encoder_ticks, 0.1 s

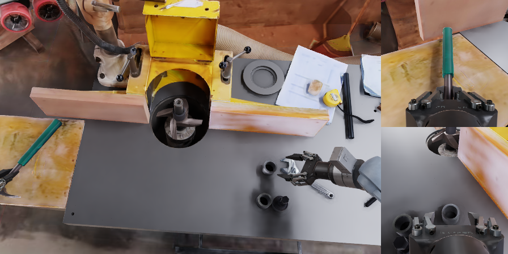R joints -128 -14 76 105 61 -16 -34, 456 -229 92, 28 58 -77, 90 -44 0, 64. L joints 140 -7 -77 -62 -70 -10 54, 394 643 44, 67 -37 -65, -48 -88 1, 17. Camera 133 45 1064, 41 3 -91, 7 -100 0
587,1883,2916,3238,2738,1864,1661,64,3645,1971,1176,1348,1247,1934,2667,17

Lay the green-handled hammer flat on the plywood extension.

587,1883,2916,3238,2738,1864,1661,64,3674,2027,1255,1410,1148,1857,2667,0
